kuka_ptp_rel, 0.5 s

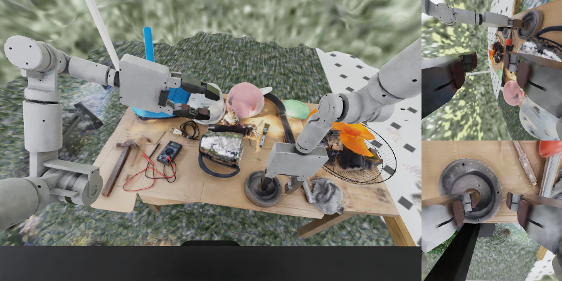R joints 33 94 91 102 4 21 7, 377 -274 733, 0 -1 -100, -16 -99 1, 86. L joints -129 -92 100 -101 -73 96 128, 530 -4 1051, 0 -94 -34, 0 34 -94, 78. Torso joints 241. Base. Head 0 52. Camera 62 -2 1461, 62 0 -79, 0 -100 0

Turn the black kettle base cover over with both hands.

R: PTP_REL {A1 -0.34, A2 0.00, A3 0.00, A4 -0.39, A5 0.00, A6 -0.01, A7 0.00}
R: GRIP(86.0)
L: GRIP(79.7)
